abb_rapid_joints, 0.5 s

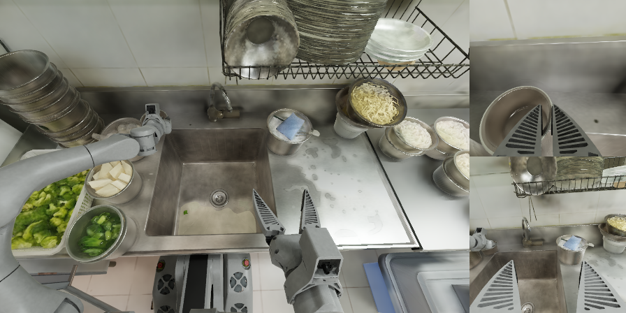R joints -148 -10 167 -141 168 -52 -1, 286 -290 312, 93 3 -37, 1 -100 -7, 119. L joints -87 23 142 -97 -158 2 45, 759 151 67, 80 12 -59, 10 -99 -7, 18. Camera 133 -171 755, 51 -2 -86, -2 -100 1
T_ROB_R: MoveAbsJ [-148.1,-9.9,166.6,-140.5,168.1,-52.1,-1.4], vmax, fine, tool0;
T_ROB_R: g_MoveTo 118.8;
T_ROB_L: MoveAbsJ [-87.0,22.7,141.8,-97.3,-157.8,1.9,44.8], vmax, fine, tool0;
T_ROB_L: g_MoveTo 17.5;

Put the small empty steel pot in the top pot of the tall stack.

T_ROB_L: MoveAbsJ [-86.6,22.1,141.8,-96.5,-157.8,2.0,44.8], vmax, fine, tool0;
T_ROB_L: g_MoveTo 0.0;
